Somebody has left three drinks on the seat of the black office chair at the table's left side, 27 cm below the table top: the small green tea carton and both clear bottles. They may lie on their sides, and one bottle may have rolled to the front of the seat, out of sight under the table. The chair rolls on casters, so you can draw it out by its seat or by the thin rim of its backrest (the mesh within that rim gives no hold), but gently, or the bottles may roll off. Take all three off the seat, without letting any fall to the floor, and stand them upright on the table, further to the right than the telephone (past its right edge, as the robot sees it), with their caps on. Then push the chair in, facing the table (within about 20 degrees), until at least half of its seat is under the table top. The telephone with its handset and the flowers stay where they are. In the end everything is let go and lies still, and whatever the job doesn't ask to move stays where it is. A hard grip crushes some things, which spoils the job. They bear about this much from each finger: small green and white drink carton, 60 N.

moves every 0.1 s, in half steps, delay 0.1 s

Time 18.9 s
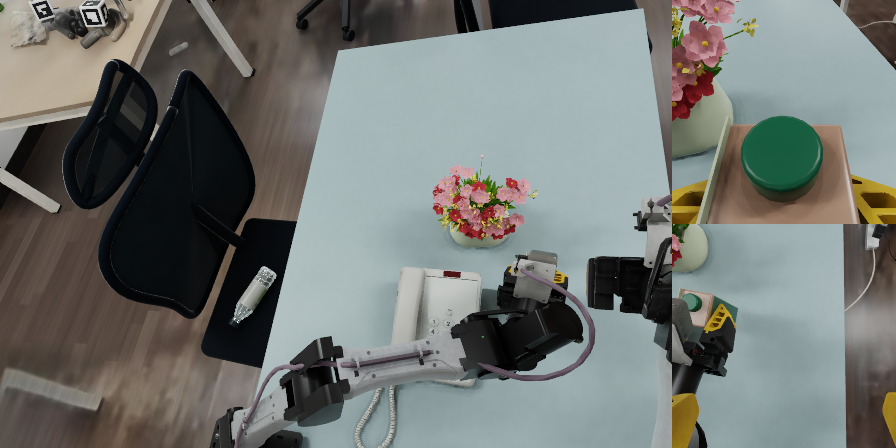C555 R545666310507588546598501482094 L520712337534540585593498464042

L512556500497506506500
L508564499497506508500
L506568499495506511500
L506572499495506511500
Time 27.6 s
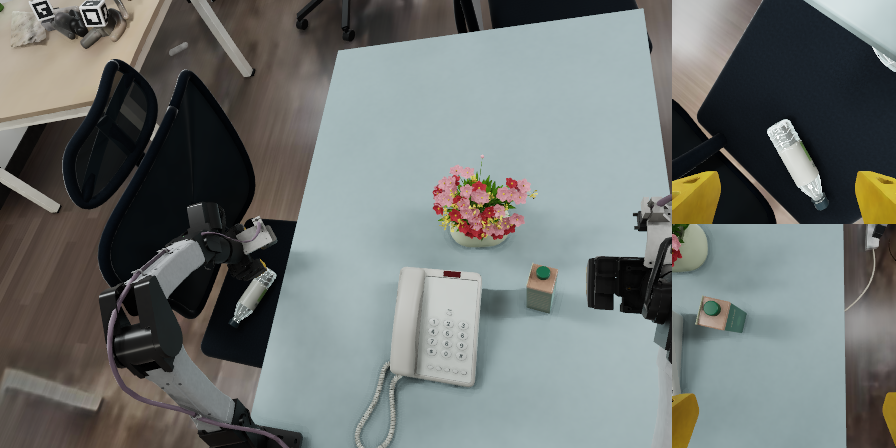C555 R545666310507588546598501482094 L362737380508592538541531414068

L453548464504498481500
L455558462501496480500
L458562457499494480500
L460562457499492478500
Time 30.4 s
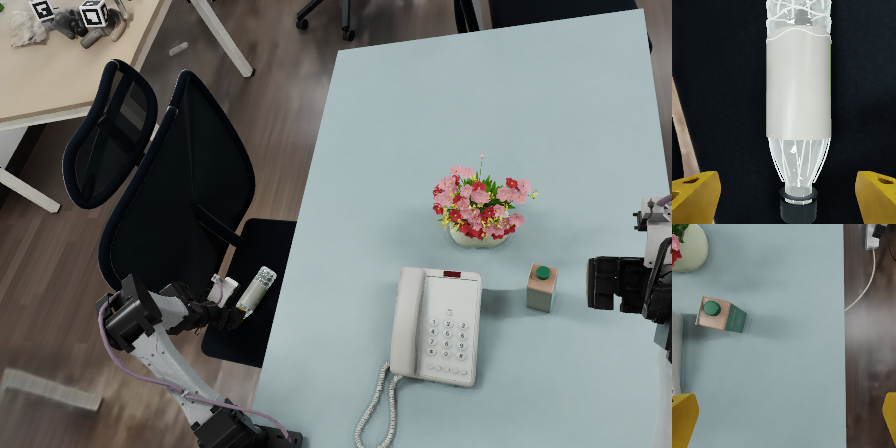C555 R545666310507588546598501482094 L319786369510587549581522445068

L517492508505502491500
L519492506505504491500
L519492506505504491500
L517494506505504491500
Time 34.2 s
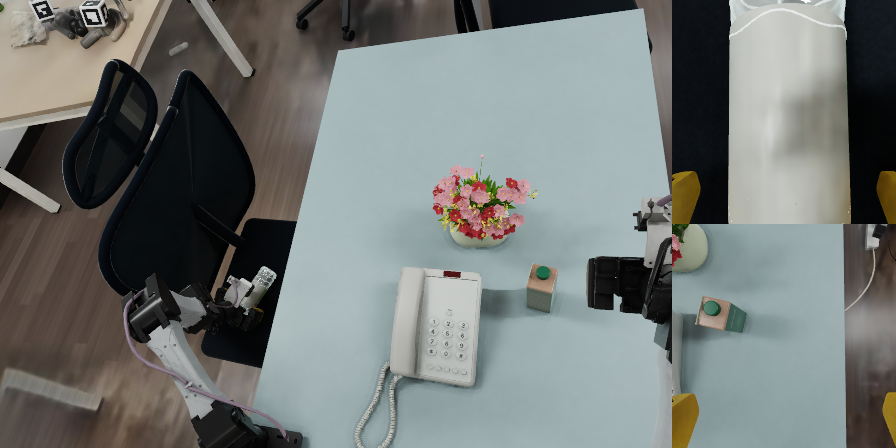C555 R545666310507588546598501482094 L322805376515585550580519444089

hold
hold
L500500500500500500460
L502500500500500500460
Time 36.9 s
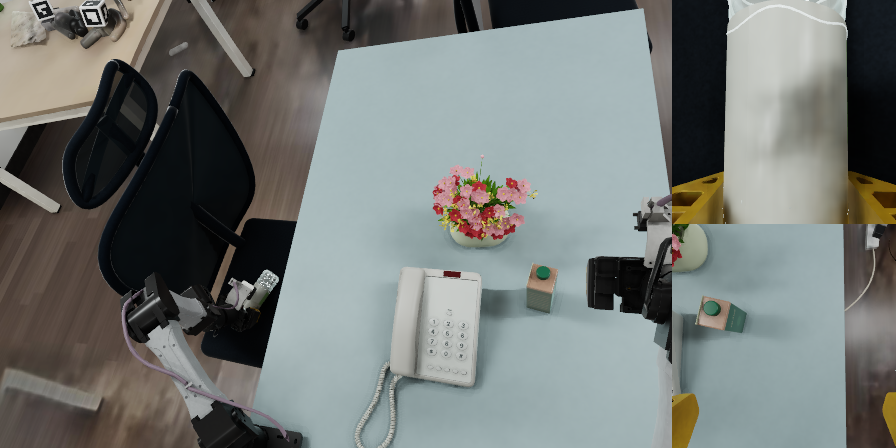C555 R545666310507588546598501482094 L325802371517587546581514443051

L489366542508508511490
L498358545508514513490
L516358528500520514490
L529340524496526517490
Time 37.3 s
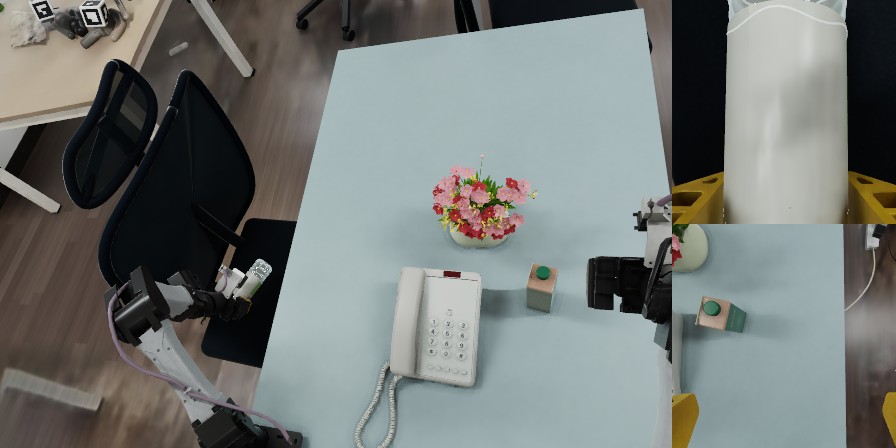C555 R545666310507588546598501482094 L328784372519590540578510439051

L531324536503530522490
L531322536505532524490
L534330530505532524490
L536332530505534524490
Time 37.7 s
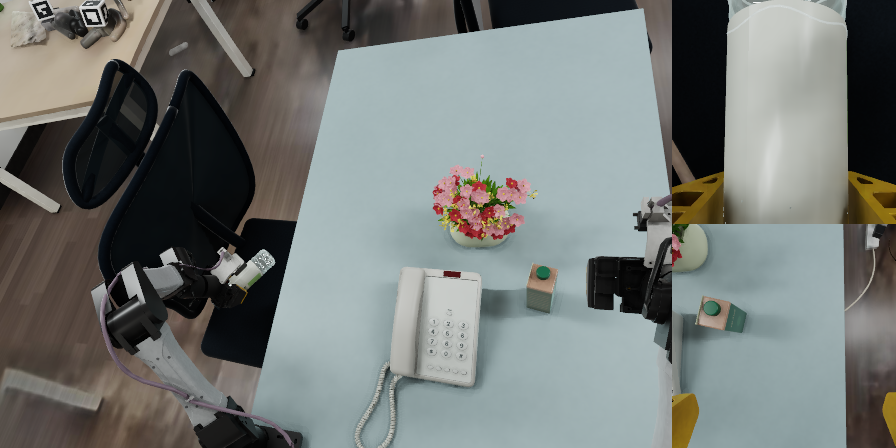C555 R545666310507588546598501482094 L337762372521593529567508426051

L541328533509536525490
L519364540517526522490
L525364535517526522490
L543364517511530521490
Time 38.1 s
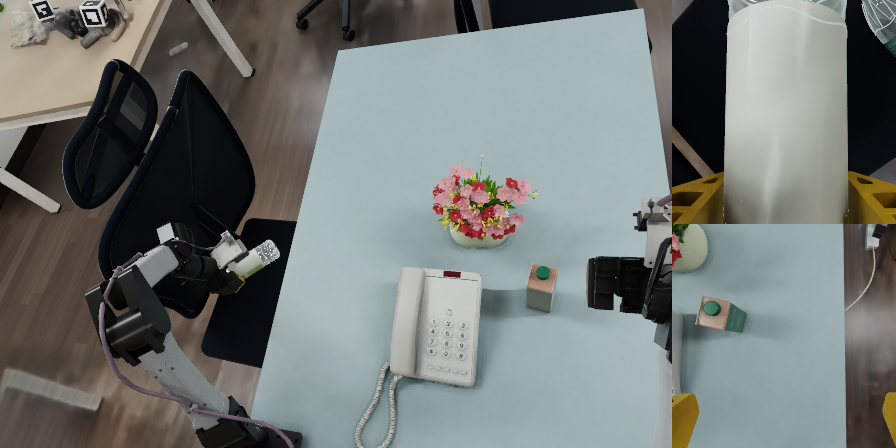C555 R545666310507588546598501482094 L345745373519595524555510417051

L562348512509538523490
L542368527519530520490
L510404533522518515490
L491442521515508510490
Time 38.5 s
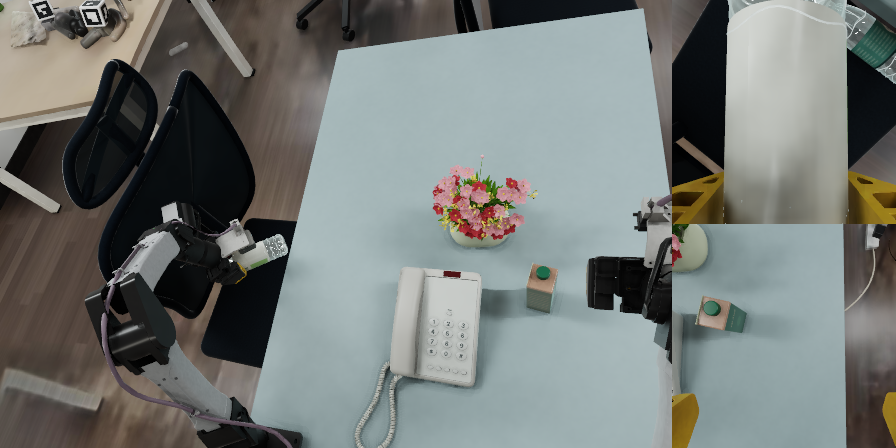C555 R545666310507588546598501482094 L355731373517596521540513409051

L486456514511504509490
L486456516511502507490
L488456516513502506490
L490460515511502505490
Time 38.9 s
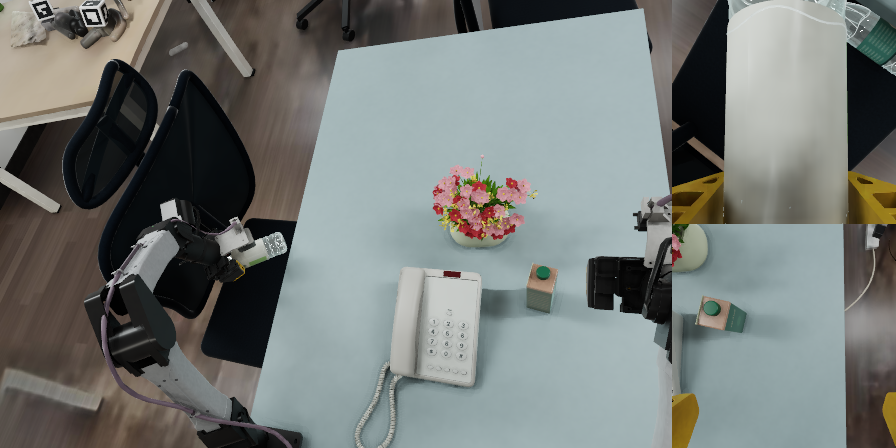C555 R545666310507588546598501482094 L354730374516596521539514409051

L493468509508500503490
L495480507506500503490
L496492501
hold
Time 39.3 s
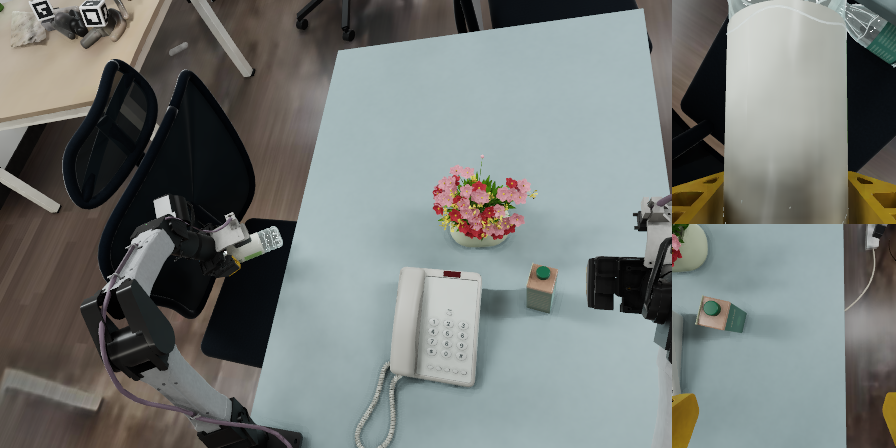C555 R545666310507588546598501482094 L354725375514596525538518409051

hold
hold
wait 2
L537472491499514504490
L574442482497528510490
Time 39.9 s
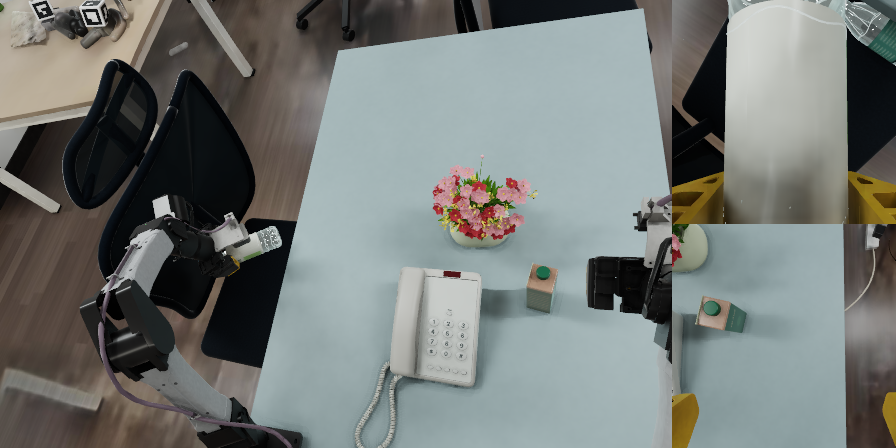C555 R545666310507588546598501482094 L353725375513596525538518409051

L602422476498538516490
L615414487504546518490
L599432487504540518490
L582452483502534516490
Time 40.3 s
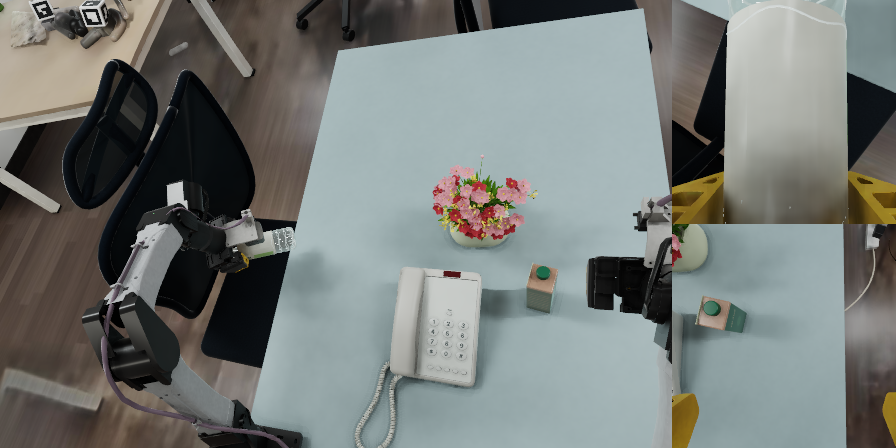C555 R545666310507588546598501482094 L369713371512597522518519404051

L572464480502530516490
L572466480502530516490
L576462480504532516490
L574462480506530513490
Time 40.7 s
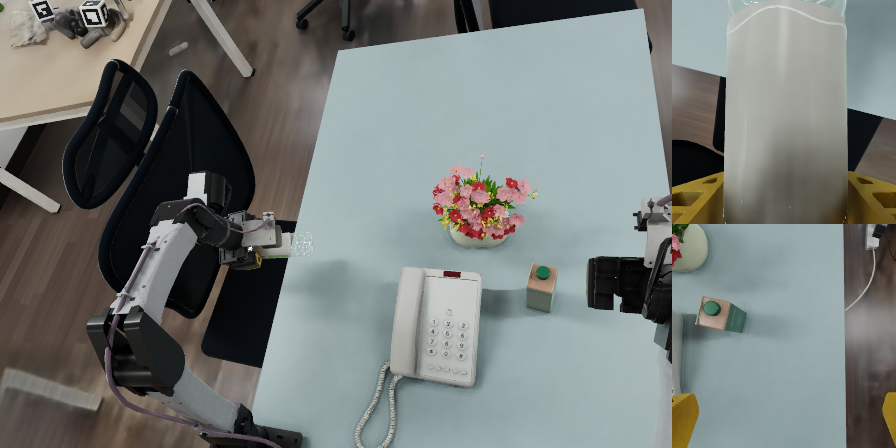C555 R545666310507588546598501482094 L383706367508598520497521402051

L574464478506530513490
L575466474506530513490
L577468474508532513490
L577470474510532513490
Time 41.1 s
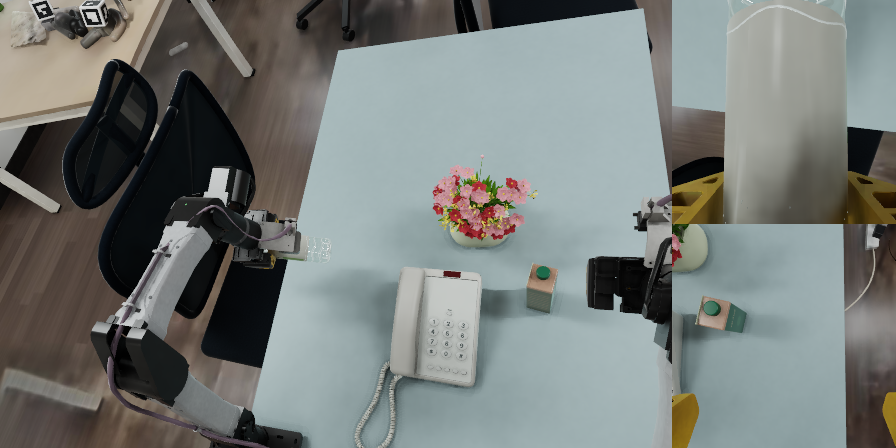C555 R545666310507588546598501482094 L396701363506597522479523405051

L575470472510532513490
L573470472510530513490
L575472472510530515490
L577472470512530515490
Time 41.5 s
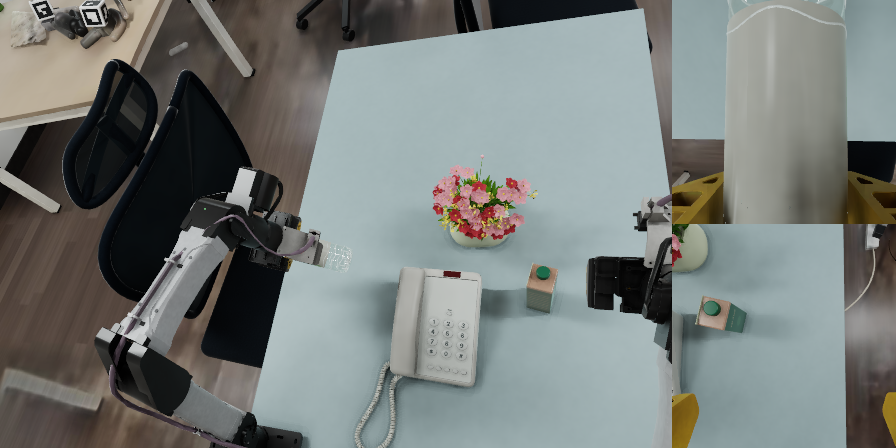C555 R545666310507588546598501482094 L409696358505596527461526412051

L573474470512528515490
L571476470514528512490
L571476470516528512490
L571478470516528512490
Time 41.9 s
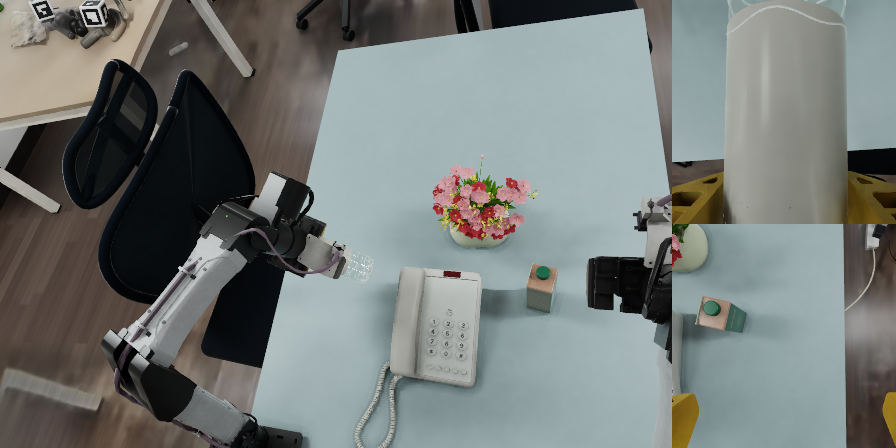C555 R545666310507588546598501482094 L421693353504595532445529422051

L575478472518528512490
L575480472518528514490
L573484474518526514490
L575490474518526514490
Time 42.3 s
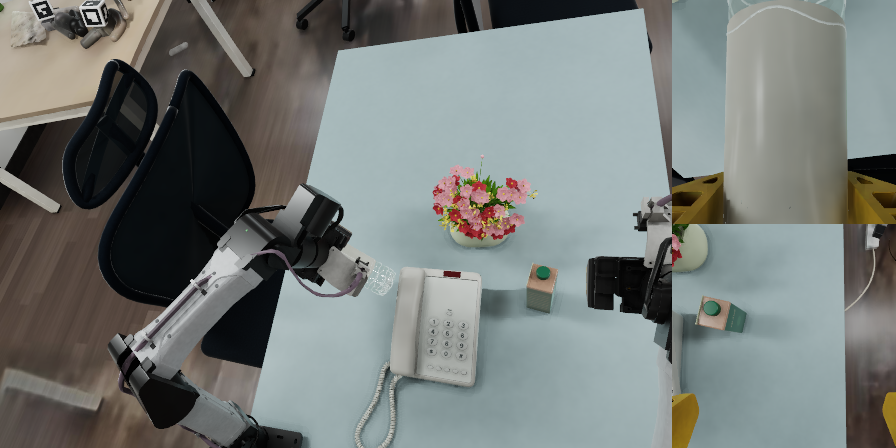C555 R545666310507588546598501482094 L432689348507592538433533433051

L577498476518526516490
L579504475518524518490
L584510477519524520490
L583512475519524520490
